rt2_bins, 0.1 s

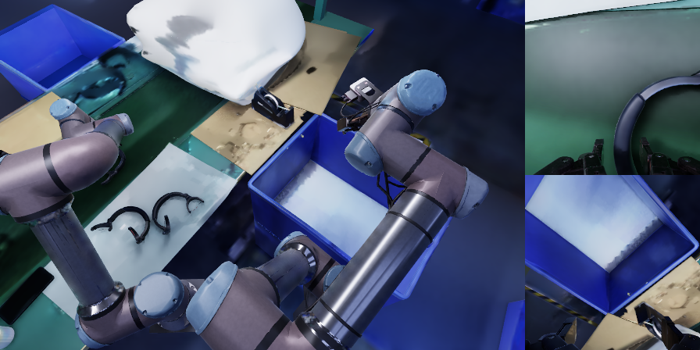R 373 -305 433, 49 0 -87, -1 100 -1, 87. L 631 592 33, 21 -11 -97, -82 53 -23, 40. Camera -146 -21 1048, 52 -2 -85, -3 -100 0

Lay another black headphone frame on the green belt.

0 130 132 125 127 126 138 111 129 127 133 128 128 128 139
